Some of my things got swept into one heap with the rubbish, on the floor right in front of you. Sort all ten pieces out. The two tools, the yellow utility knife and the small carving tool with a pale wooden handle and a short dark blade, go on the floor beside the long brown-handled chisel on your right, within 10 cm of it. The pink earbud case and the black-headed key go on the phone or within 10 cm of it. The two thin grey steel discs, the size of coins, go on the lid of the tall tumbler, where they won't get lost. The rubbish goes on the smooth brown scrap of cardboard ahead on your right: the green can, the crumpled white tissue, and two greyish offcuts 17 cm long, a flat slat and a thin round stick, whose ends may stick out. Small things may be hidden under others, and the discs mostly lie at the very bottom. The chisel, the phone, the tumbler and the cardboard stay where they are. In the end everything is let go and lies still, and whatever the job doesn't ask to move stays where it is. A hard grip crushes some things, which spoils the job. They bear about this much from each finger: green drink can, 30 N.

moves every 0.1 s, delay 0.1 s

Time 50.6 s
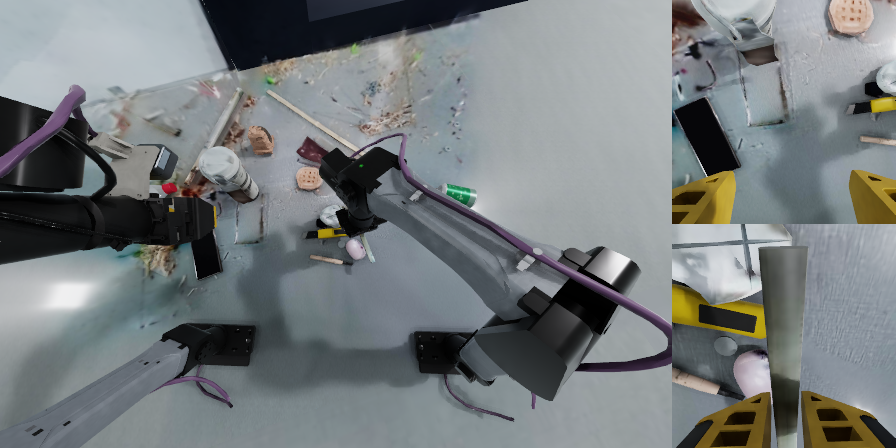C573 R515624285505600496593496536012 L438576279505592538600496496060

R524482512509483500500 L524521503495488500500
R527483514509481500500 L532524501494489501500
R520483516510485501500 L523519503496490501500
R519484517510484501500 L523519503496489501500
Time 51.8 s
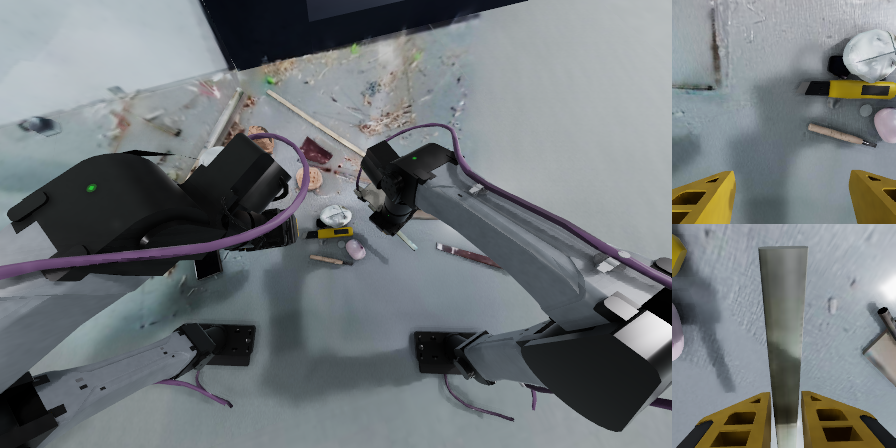C573 R535623288510599499571493570012 L467594275501598520599496514060

R520485516511483499500 L530512502497490499500
R524485517510481499500 L538516501496491499500
R520484517510485499500 L529515500496492500500
R520485517510484499500 L530516498495492500500
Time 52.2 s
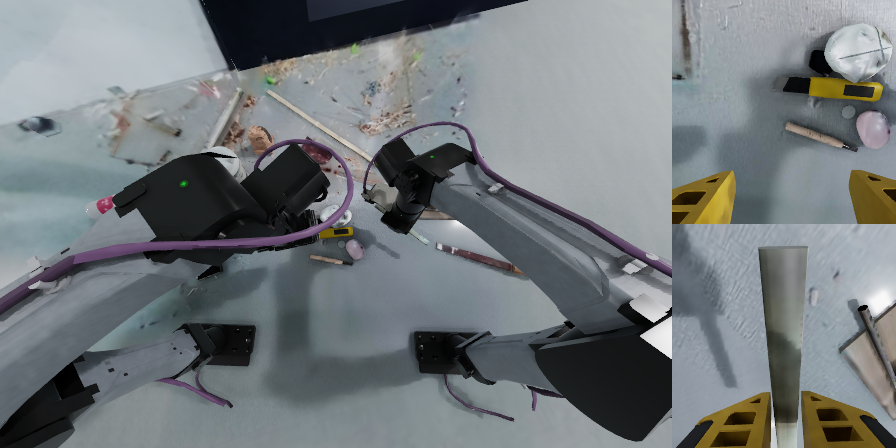C573 R541624290511599501561492579012 L477599276499599517598497520060

R521486516510483498500 L533515498495491499500
R525486517510481498500 L540518496493492499500
R520485516510485498500 L530516495494493500500
R520486517510484498500 L529517494493493500500
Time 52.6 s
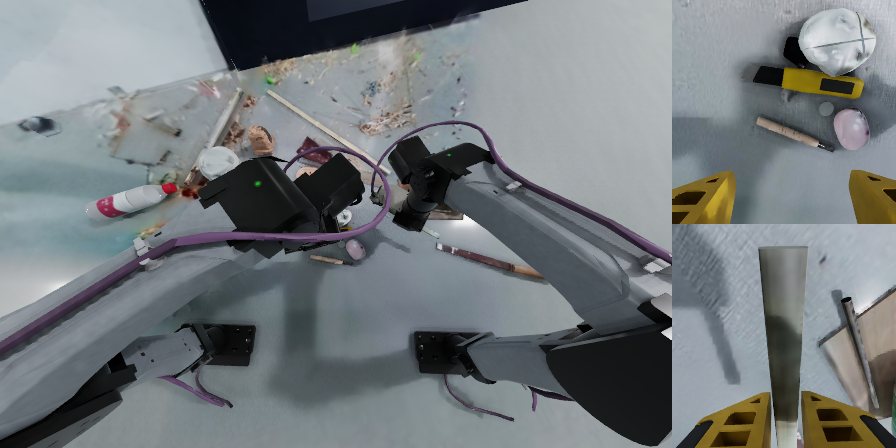C573 R547624291512599503550492586012 L487603276500599513597497525060

R521487517510483498500 L531517494493492500500
R525488517510481497500 L538521494492492501500
R521487516510485497500 L527520492492493502500
R519488517510484497500 L523523489491493503500
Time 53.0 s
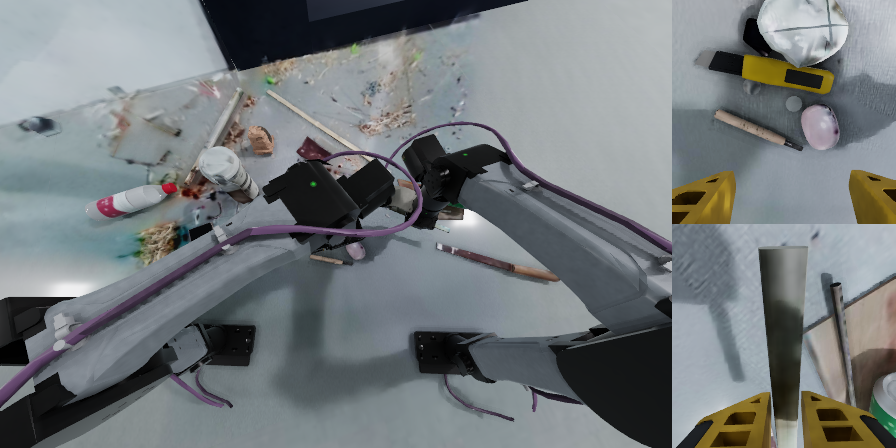C573 R554625293513599504537491592012 L499608276502599510595495530060

R520490518510483497500 L522523489491493504500
R524493518510482496500 L529526490491493504500
R520491517510485497500 L520524488492495505500
R518498519510485497500 L508530487492496506500
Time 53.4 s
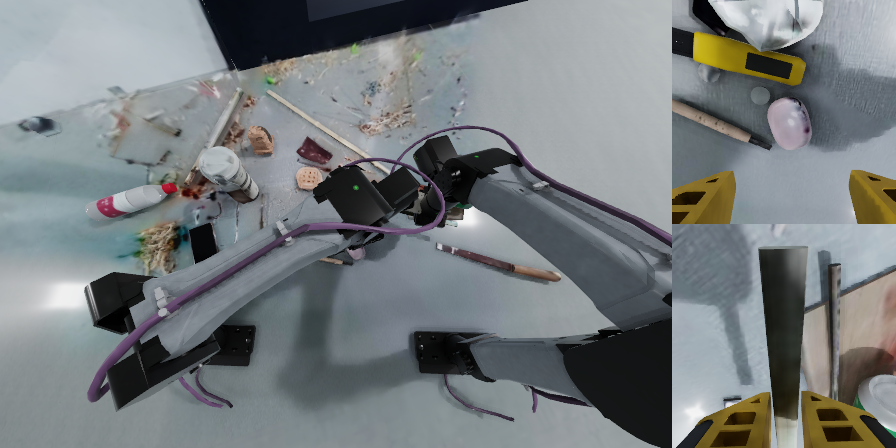C573 R559627294514599506524491597012 L510614276503600506594495535060

R516504521510486497500 L500530489494496505500
R517509520510487497500 L499532492495497505500
R515509520510489497500 L499535492495498505500
R511508520509492497500 L499530493496498505500
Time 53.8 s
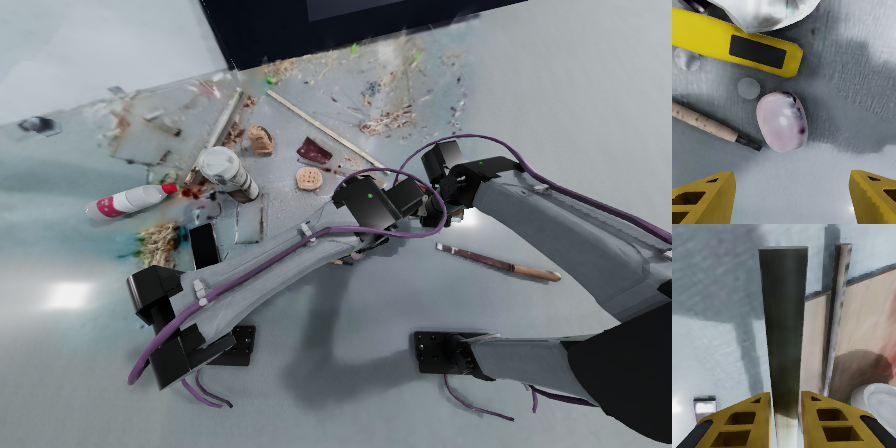C573 R564631296514599509513489599012 L512620275502600503593497537060

R508507519509494498500 L498523493496498504500
R507508517508496498500 L497516493497499504500
R507509514506497498500 L496515493497499504500
R507509513505498498500 L495514492496499505500
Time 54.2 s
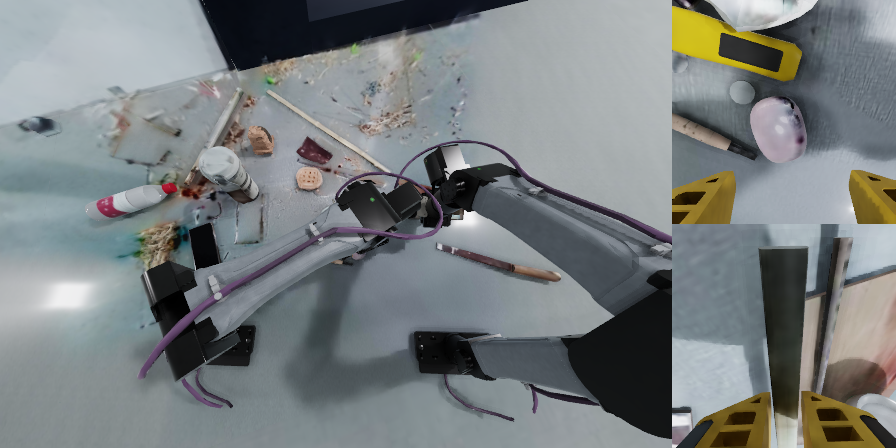C573 R565635298514598512508486599012 L513623275502600503593497538060

R506507513506499498500 L495514492496499505500
R507507512506499498500 L495513492496499505500
R507506511505499498500 L495513492496499505500
R506504511505499498500 L495513492496499505500
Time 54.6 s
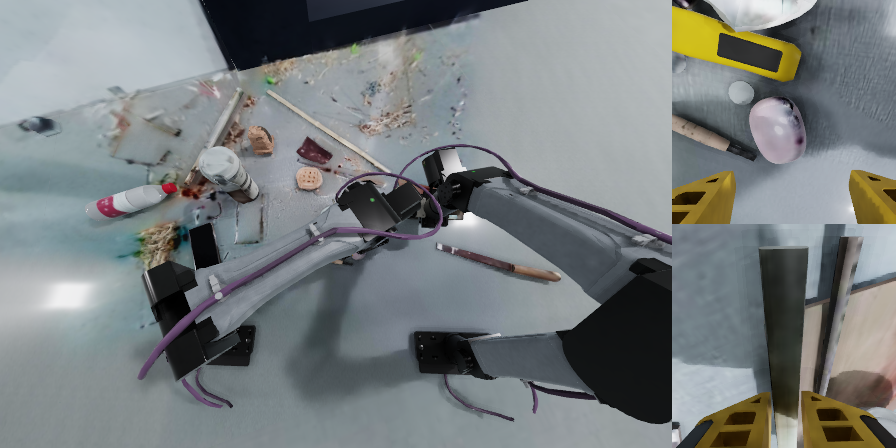C573 R565638299514598513508486599012 L513623275502600503593497538060

R506501510505499498500 L495513492496499505500
R505499510505499498500 L495513492496499505500
R506499509505499498500 L495512493497499505500
R506499509505499498500 L495508494497500504500
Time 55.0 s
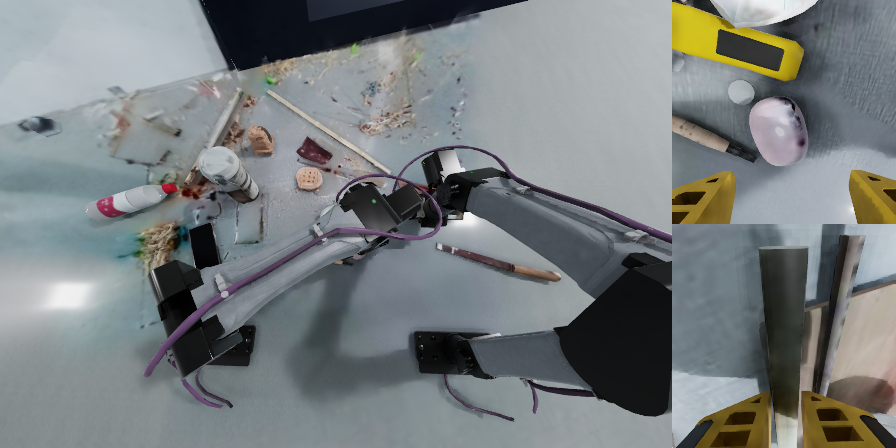C573 R565639299514598513508486599012 L513625274501600502592498538060

R506499508505499498500 L494504495498500503500
R506499508505499498500 L494502496
R506498508504499498500 L494501496
R505498509505499498500 L494501496
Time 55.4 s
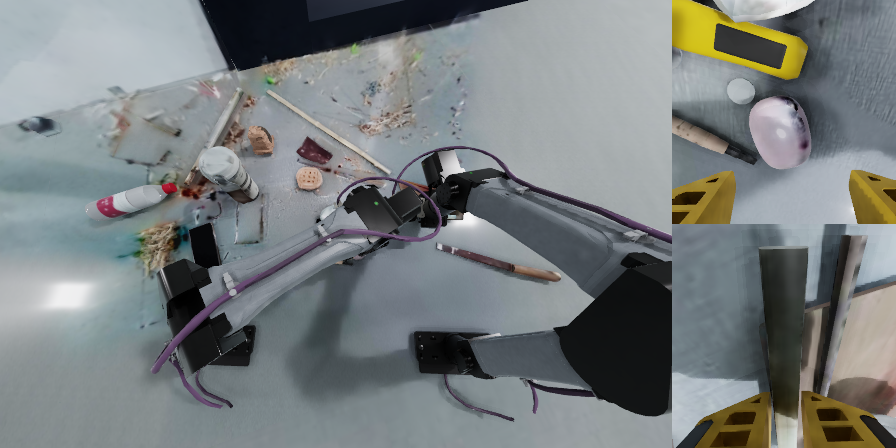C573 R565639299514598513508486599012 L513626274500600501592499538060

R505497509505499498500 L494501497
R505497509505499498500 L494501496
R505498509505499498500 L494501496
R506498509505499498500 L494501496
R505497509505499498500 L494501496
R505497508504499498500 L494501496
R506498508504499498500 L494501497
R505497509505499498500 L495501497
R505497509505500498500 L496500498
R505498509505500498500 L497500498
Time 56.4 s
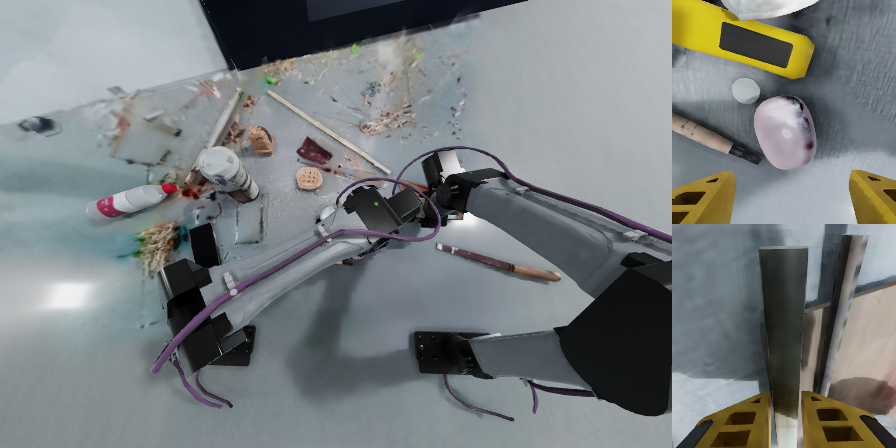C573 R565639299514598513507486599012 L512626273499600501592501538060

R505497509505500498500 L497500499
R505497509505500498500 L498499499
R505497509505500498500 L498499499
R506497509505500498500 L498499499
R505497509505500498500 L498499499
R505498507504499498500 L498499499
R504498506504499499500
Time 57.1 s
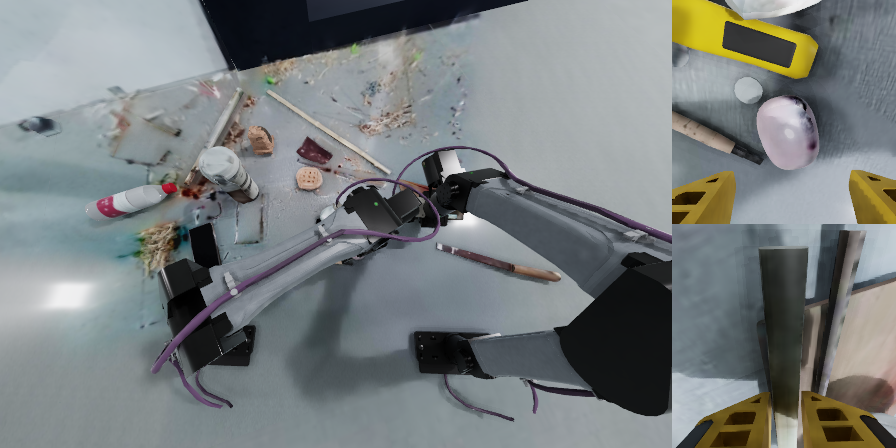C573 R566639300515598514508485599012 L512626273498600500592501538060

R504498506503499499500
R504498505503499499500
R504498506503499499500
R503498506503499499500
R503497506503500499500
R501498503502500499514 L500509500500497500500
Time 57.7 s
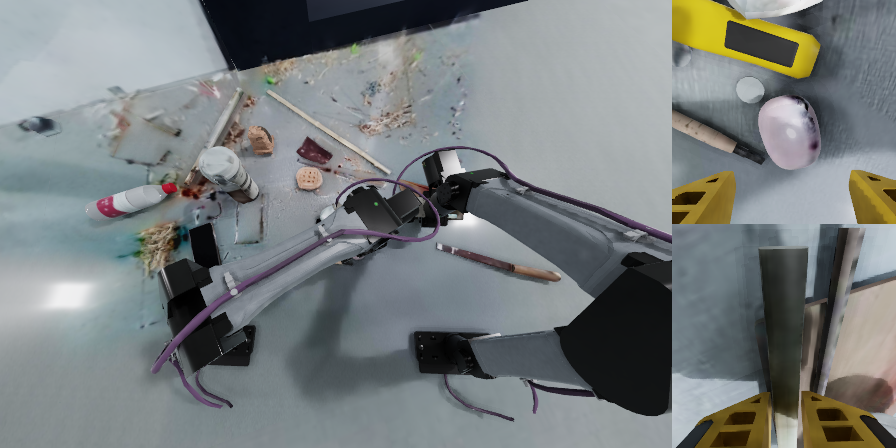C573 R566639300515598514507485599012 L512626273498600500592502538060

R500499501501500500508 L501517500500496500500
R499500501500500500500 L502520501500495499500
L508519504502496497500
L511518506503496496500
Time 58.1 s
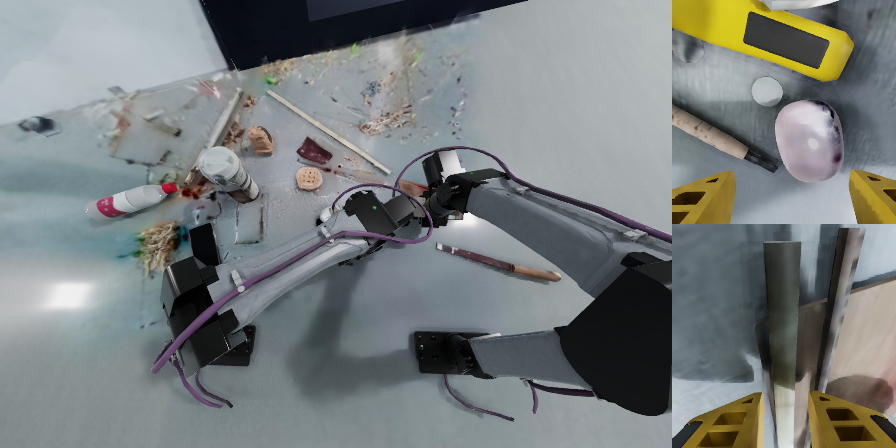C573 R566639300515598514507485599020 L509630271494600498591506541060

R499498501 L511517507503497496500
R499497501 L511516506503498496500
R499497502 L510515506502498496500
R499497501 L510514506502498496500
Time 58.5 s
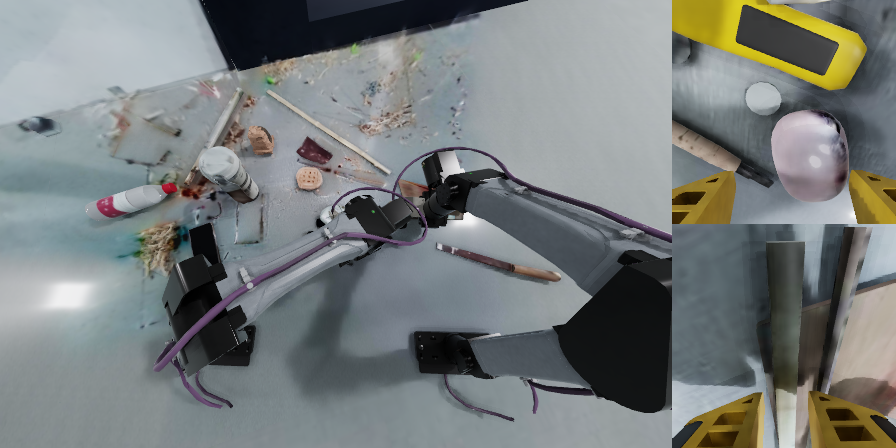C573 R566640300515598513507485599020 L509634271495600498590505544060

R499497501 L509514506502499496500
R499497502 L508515505502499497500
R500497501 L508512505502500497500
R499497502 L508509506502500497500
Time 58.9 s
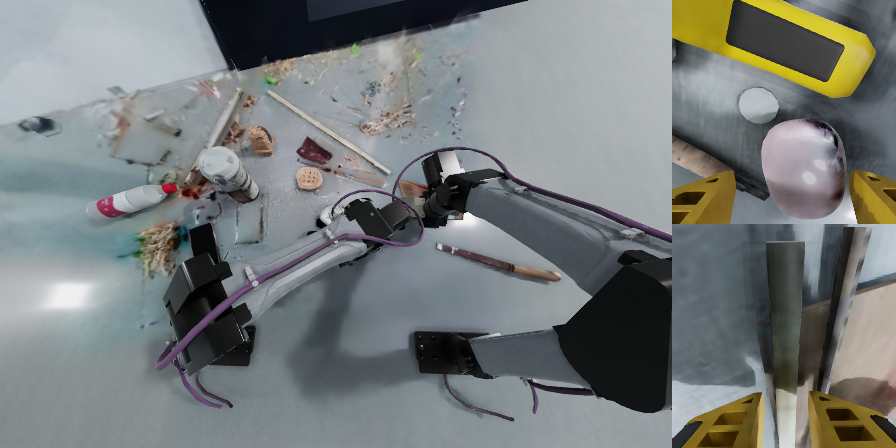C573 R566640300515598513507485599020 L510637271496600498589505544060

R499497501 L508506506502500497500
R499497501 L508505505502500497500
R500497502 L508505505502500497500
R500497502 L507505505502500497500
R499497502 L507505505502500497500
R499497501 L507505505
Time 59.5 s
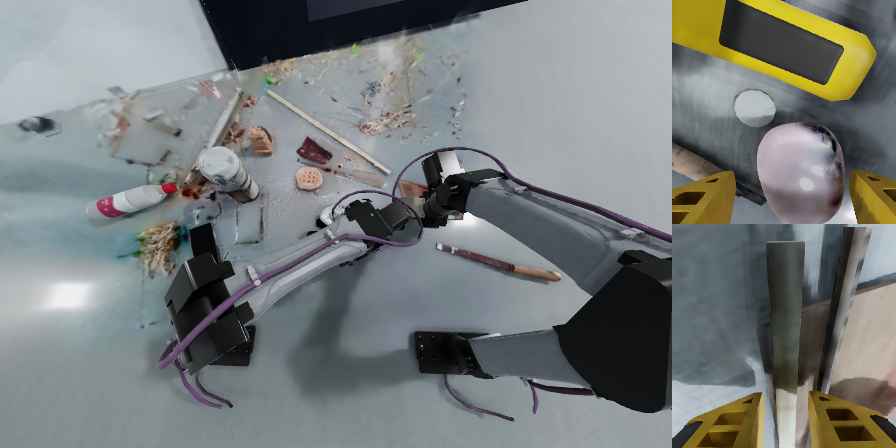C573 R566640300515598513507485599020 L510638271496600498589504545060

R499497502 L508504505502500497500
R499497501 L508504505502500497500
R499497502 L507504504
R499497502 L506504504
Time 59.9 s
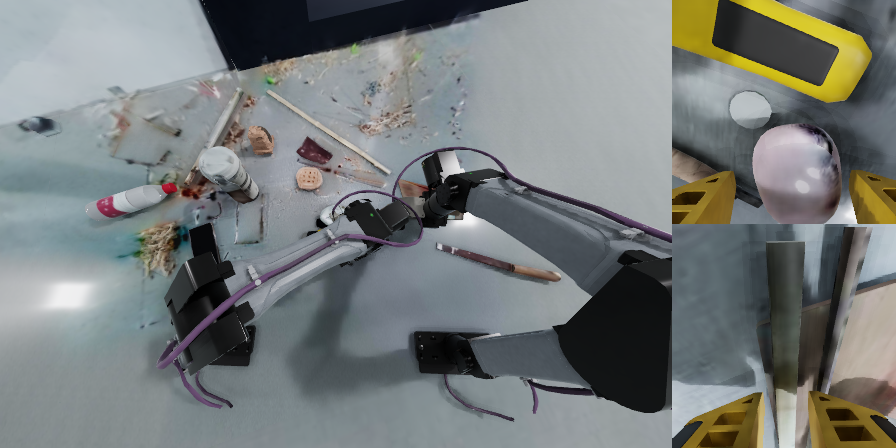C573 R566640300515598513507485599020 L510638272497600499589503545060

R500497502 L505504503
R500497502 L505504503
R500497501 L505503503
R499497501 L505503503
R499497502 L505503503
R499497502 L505503503
R499497502 L505503503
R499497501 L505503503
R499497501 L504503503
R500497501 L503501502
R500497502 L503500502
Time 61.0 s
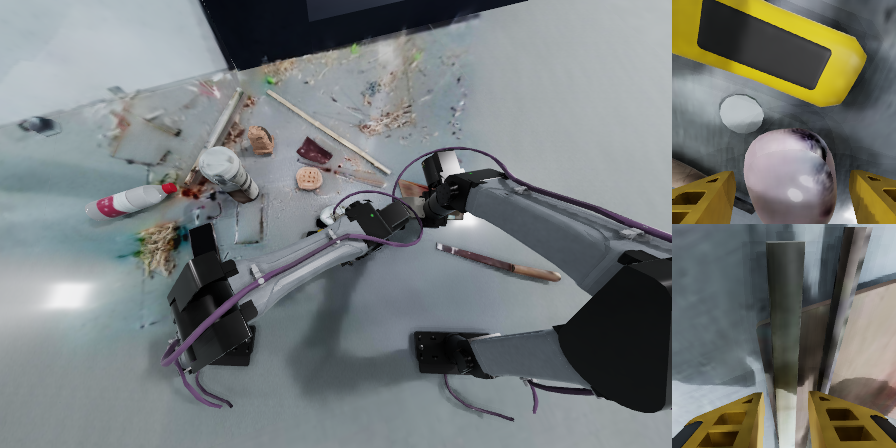C573 R566640300515598513507485599020 L511639272498600500589502545060

R500497502 L502500501
R499497501
R499497502
R499497501 L501499501500500500495
R500497502 L501499501500500500495
R500497502 L501499501500500500492
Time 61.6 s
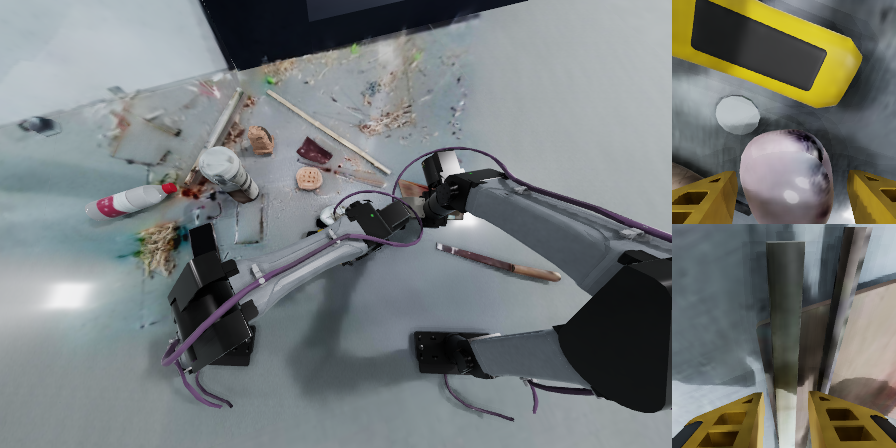C573 R566640300515598513507485599020 L511639272498600500589502545056

R500497502 L501498501500500500492
R500497501 L501497501500500499492
R499497502 L501497501500500499492
R499497501 L501497501500500499492
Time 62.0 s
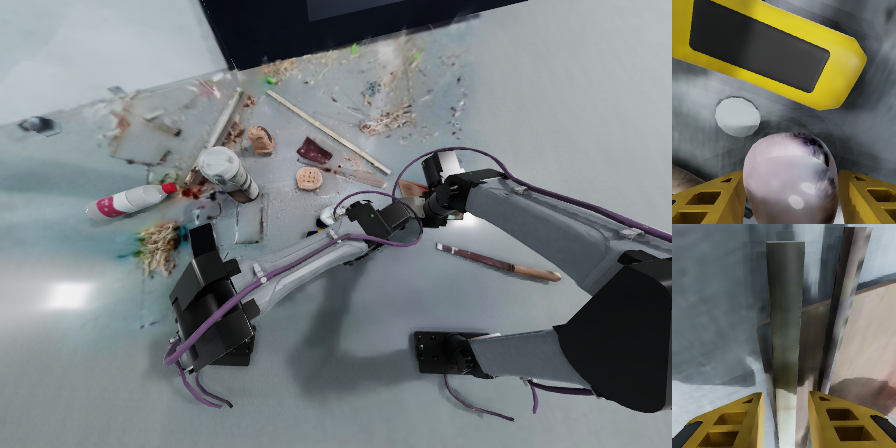C573 R566640300515598513507485599020 L511640272498600499589502545047

R500497502 L501497501500500499492
R500497502 L501497501500500499495
R500497501 L501497501500500499495
R499497502 L501497501500500499506
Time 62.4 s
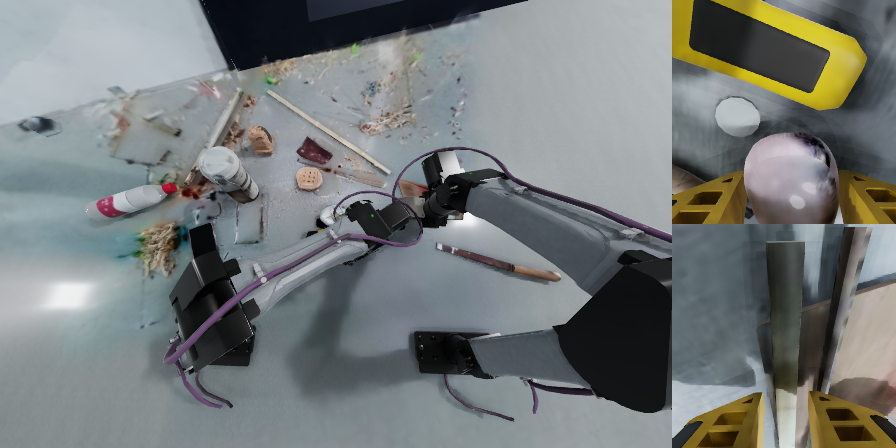C573 R566640300515598513507485599020 L511640272498600499589502545046

R500497502 L501497501
R500497502 L502497501
R500497502 L502497500
R499497501 L502498500
R499497502 L502497501
R500497502 L501497501
R500497502 L501497501
R500497502 L502497500
R499497501 L502497500
R500497501 L502497500
R500498502 L501497501
R500498502 L501497501
R500497502 L501497501
R500497502 L502497500
R500497502 L502498500
R499498502 L501497501
R499497502 L501497501
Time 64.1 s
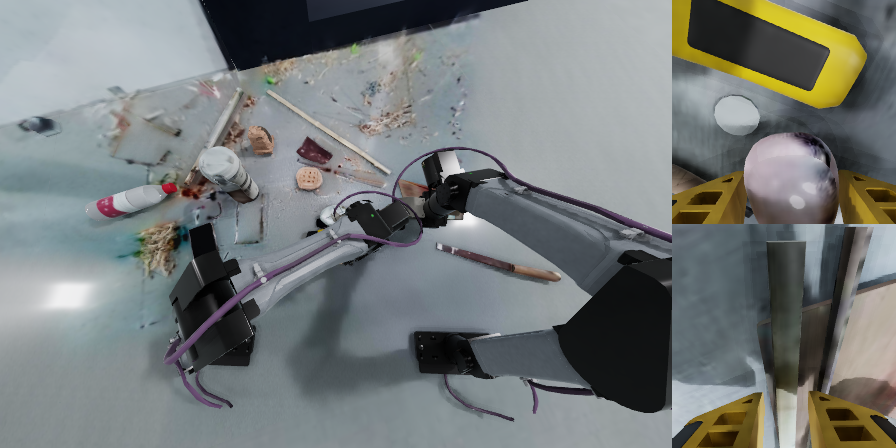C573 R566639300515598513507485599020 L511639272498600499589502545046

R500497502 L501497501
R500498502 L501497501
R500498502 L501497501
R500498502 L501498501
R500498502 L501498501
R500498502 L501498501
R499498502 L501498501
R499498501 L501485502
L500472502
R498482498 L489456501501499501500
R495466495 L475446498
R488455493501500501518 L459452495500496503500
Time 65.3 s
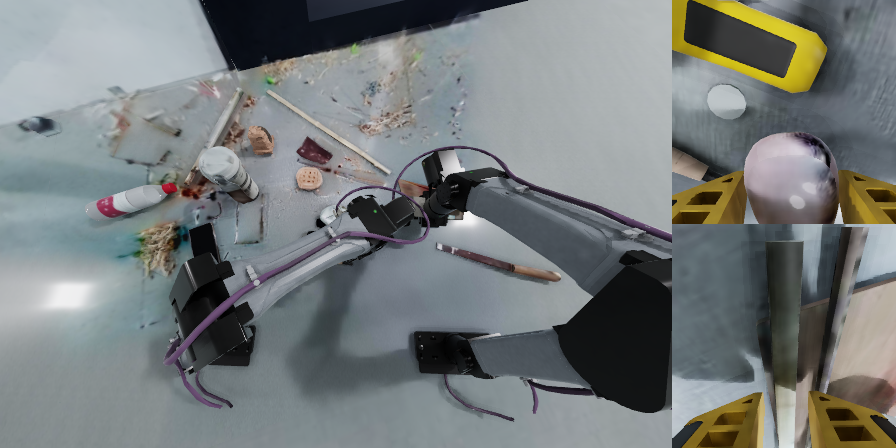C573 R566638300515598512507486599020 L513634273500600499589501545046

R481448490502500501518 L450457498501493501500
R477448487501500501510 L443469498501491501500
R484463487 L456484498500493502500
R479476485498501501500 L461493498500494502500
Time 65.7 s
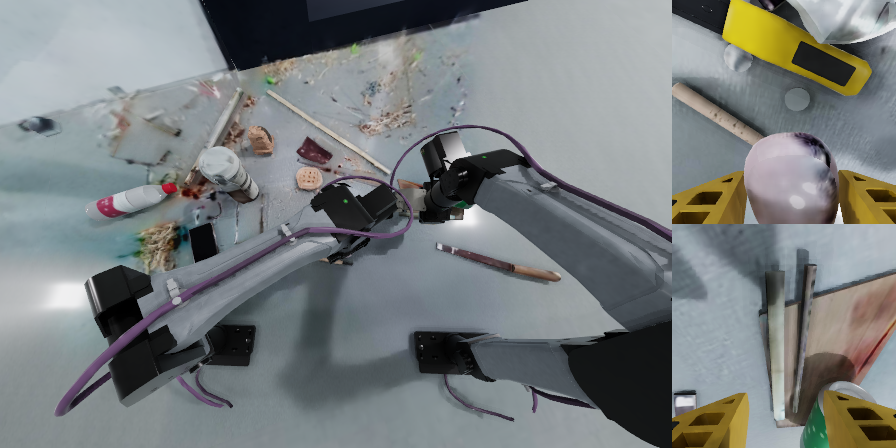C573 R560625300514598515506484599038 L500623272499600499586501550046

R471484483496500501500 L460496498501493501500
R460483484497499502500 L452495498502492500500
R467486489498499502500 L464490503504493498500
R469494488497500502500 L468489505505493497500
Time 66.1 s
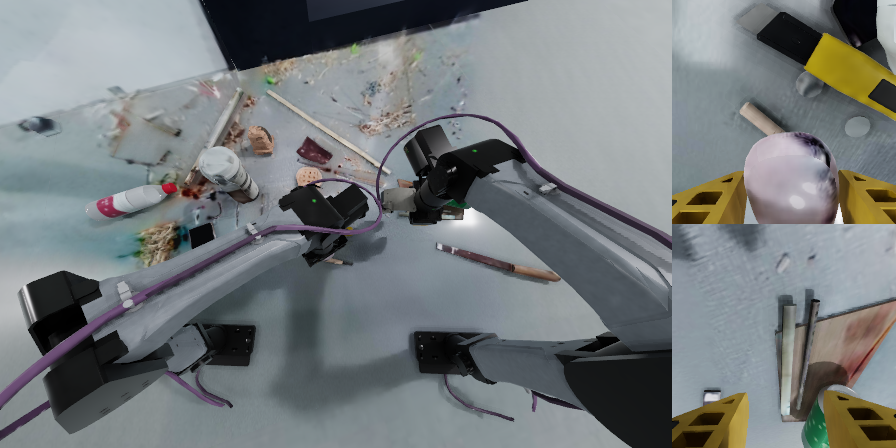C573 R550619297513598514503486599038 L487624270496600495582506556046

R467501487495500502500 L467493504504493497500
R460504487494500503500 L456496501503492499500
R465505489494500503500 L465495502503493499500
R465505489494500503500 L466494502504494498500
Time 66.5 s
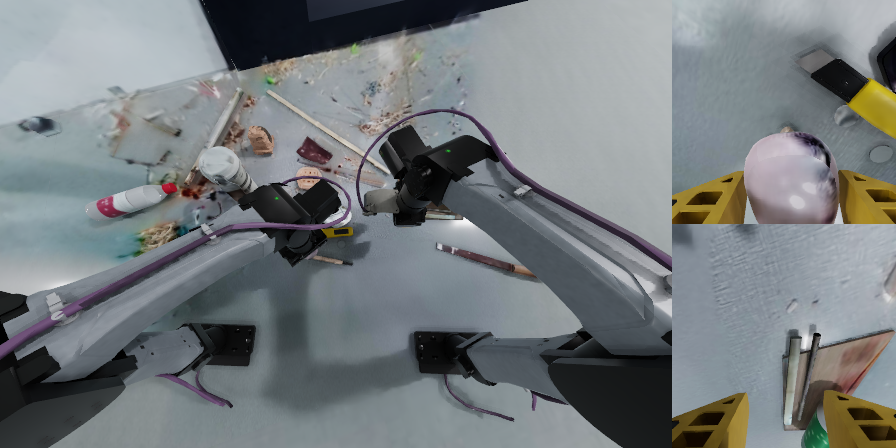C573 R540618295512599513500487599038 L476624271497600496577505564046

R463504488494500503500 L464496501504495498500
R457504488494500504500 L455497500503494499500
R463505487495499503500 L465496501503496499500
R464505487494500503500 L466496501504496499500
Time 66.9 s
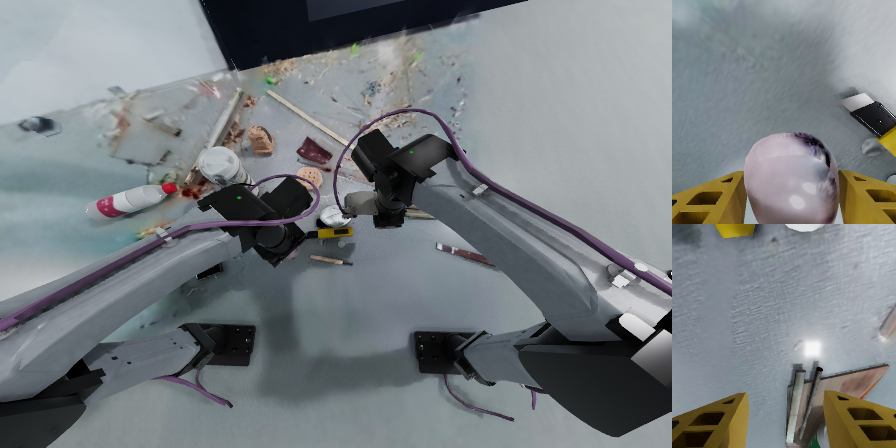C573 R528618293509599510498490599038 L465623271498600496571504570046

R464505487494500503500 L463498499503496500500
R457505487494499504500 L455498498503494500500
R465505486494499503500 L464497499503496500500
R465505486493499503500 L465498498503497500500
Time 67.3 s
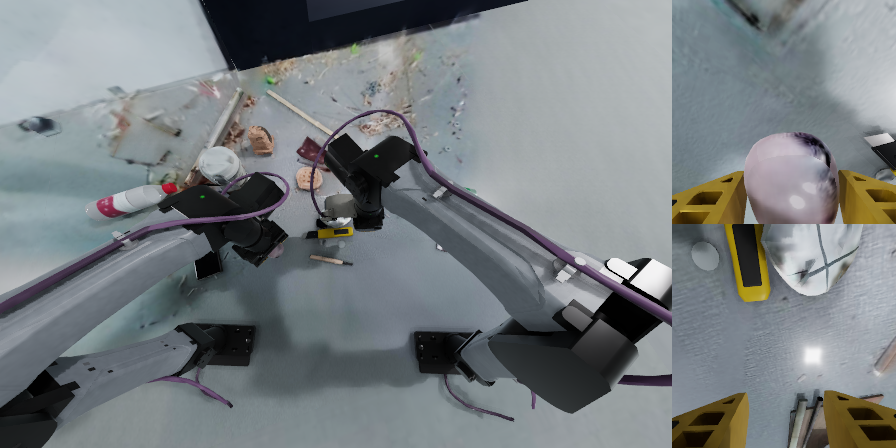C573 R516618292507599509496492600038 L454623271499600496564503576046

R464505487493500502500 L463499498503497500500
R457506486493499503500 L454500497502495501500
R466507485493499502500 L464499497503497501500
R467509483493499502500 L466500497503498501500
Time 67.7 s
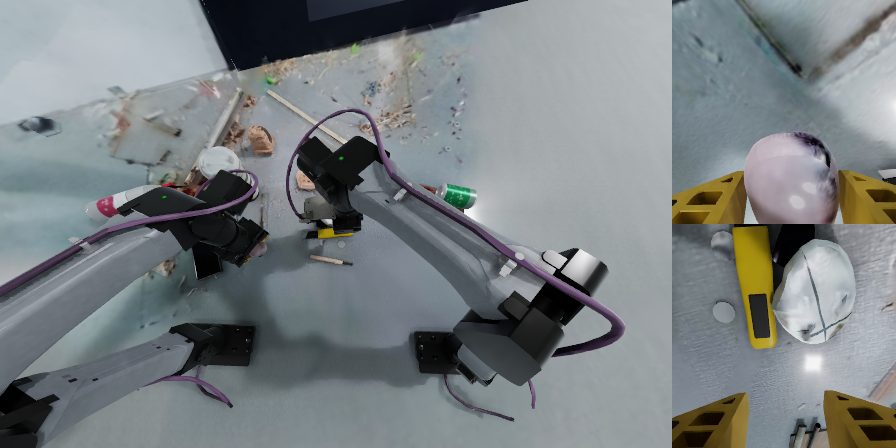C573 R504618290504600507493493600038 L442623271500600497558503582046

R466510485493500502500 L462502496502498501500
R459512486493499502500 L455503496502496501500
R467512485493499501500 L464502497502498501500
R479521484493500500500 L470508496503501501500
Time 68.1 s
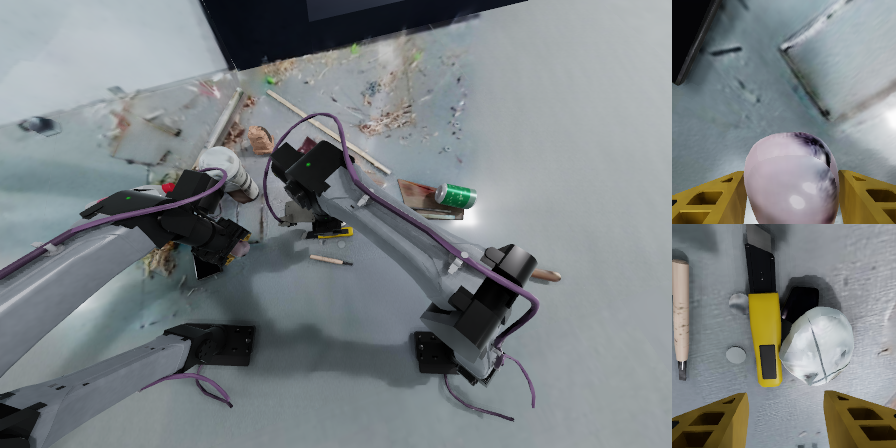C573 R492620289501600505491495600038 L430624271501600496551503586046

R490526486494501500500 L473514497503502501500
R492529490495501500500 L472517496503501502500
R491532493495501500500 L475515498503502502500
R489527495497500501500 L483510500504503502500
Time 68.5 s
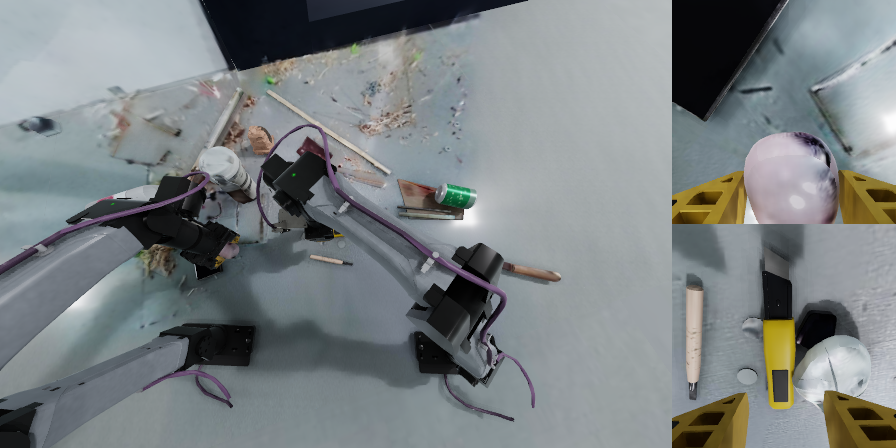C573 R489624286502600502491499600038 L422628270501600496548503588046

R490521494497500502500 L489511500503503502500
R492515494497500502500 L493513499502503502500
R493512494497500502500 L495515499502503502500
R494512494 L495515498
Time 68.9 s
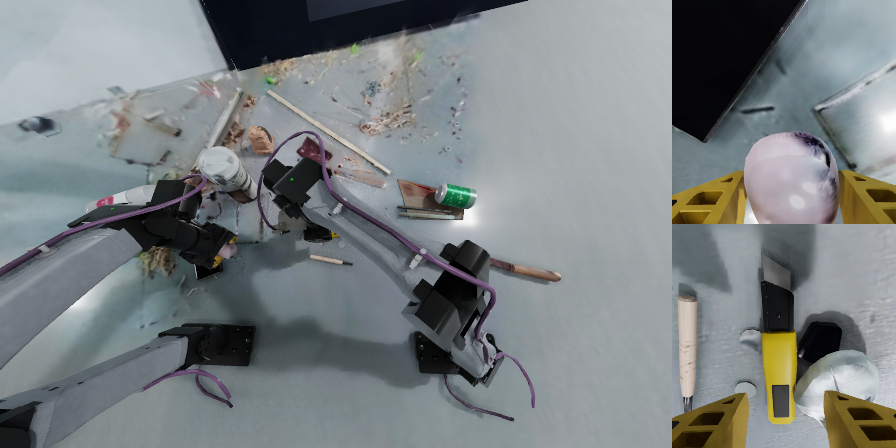C573 R488627286502600501491499600038 L420630271501600498549501587046

R494512495 L494516498
R494512495 L495516497
R495512495 L495516497
R495512495 L495514496
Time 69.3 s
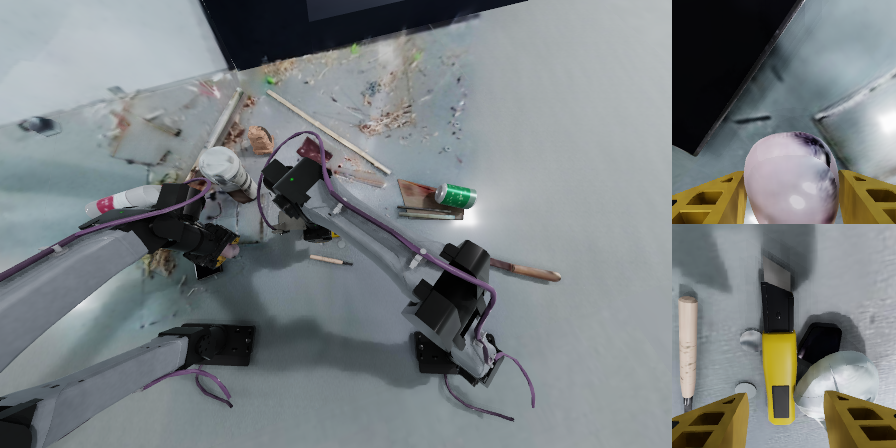C573 R488627286502600501491499600038 L420633271501600500550500587046

R495512494 L495511497
R495512494 L495509496
R495512494 L495507496
R495512494 L495507494
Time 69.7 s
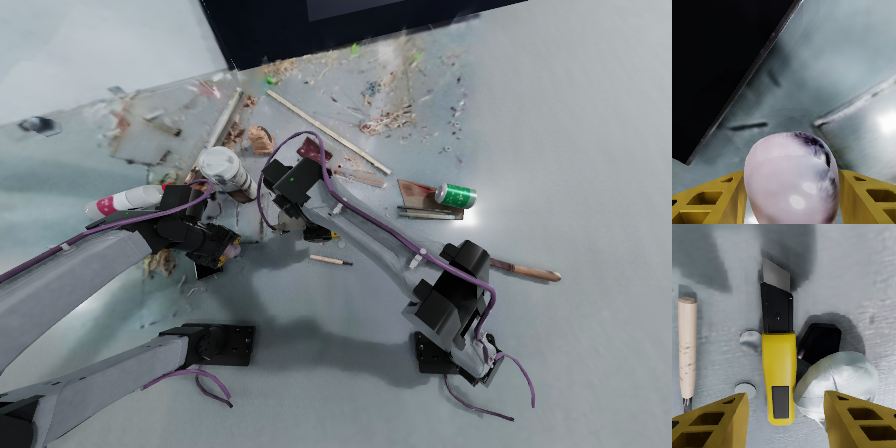C573 R488627286502600501491499600038 L420635272501600500550499587046

R495512494 L495507494
R495512494 L495507494
R496510495 L495507494
R496509496 L495507494
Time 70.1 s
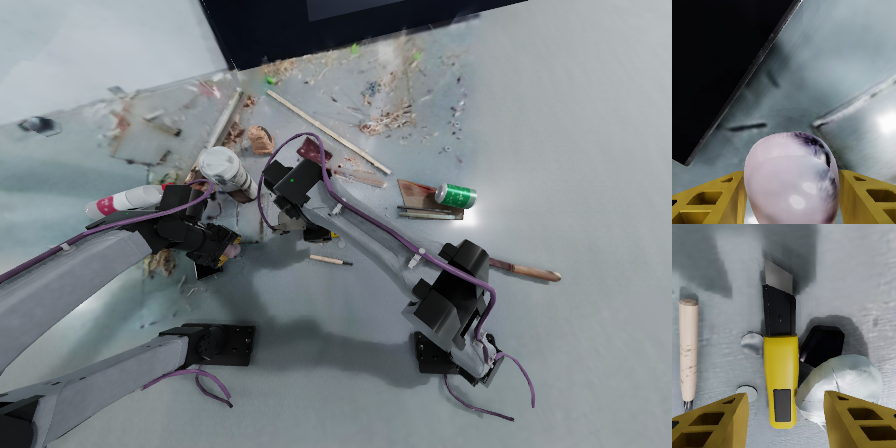C573 R487628286501600500491500600038 L420635272501600501550499587046

R496509496 L495507494
R497508496 L495505495
R497507497 L495503497
R498506497 L496501499
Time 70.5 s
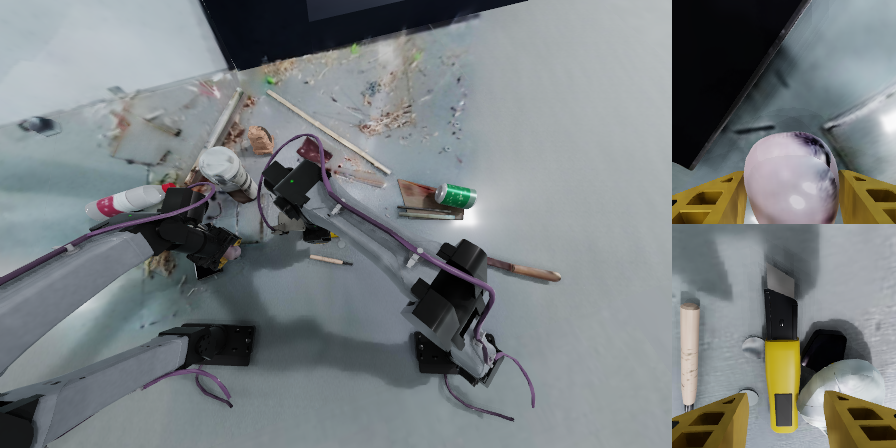C573 R487629286501600500491500600038 L420636270501600499551500586046

R498506497 L497501499
R498506497 L497501499
R498506497 L497501499
R498506497 L497500499
R498506497 L497500499
R499506497 L497500499
R499504498 L497500499
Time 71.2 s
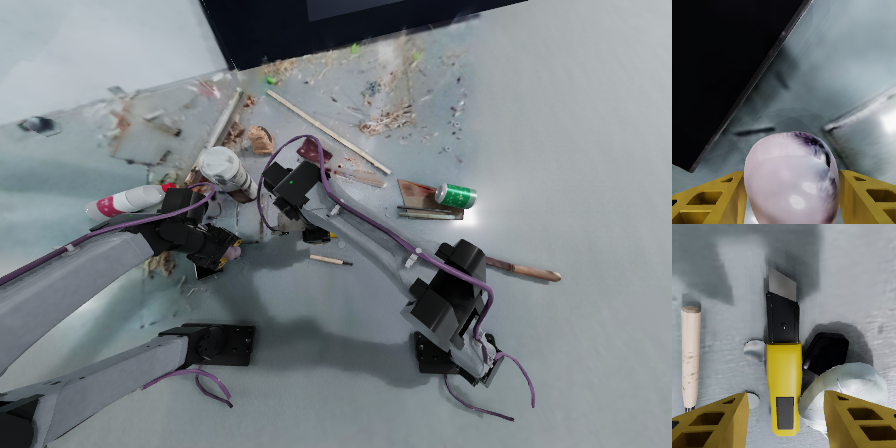C573 R487630285501600499491501600038 L419636270501600499551500586046

R500502499 L497500499
L497500499
L497500499
L498500499
